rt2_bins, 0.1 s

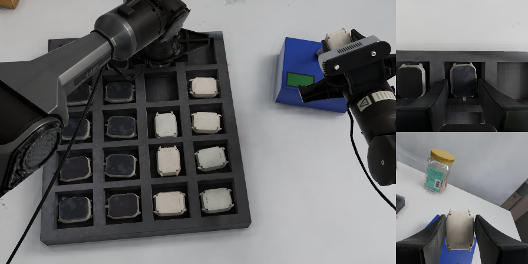R 389 -244 173, 95 10 -31, 21 -91 35, 37. L 450 33 45, 32 3 -95, 10 -100 0, 42. Camera -10 0 724, 41 -5 -91, -1 -100 5

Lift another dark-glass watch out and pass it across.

0 128 128 128 128 127 128 188 128 128 127 128 128 128 151
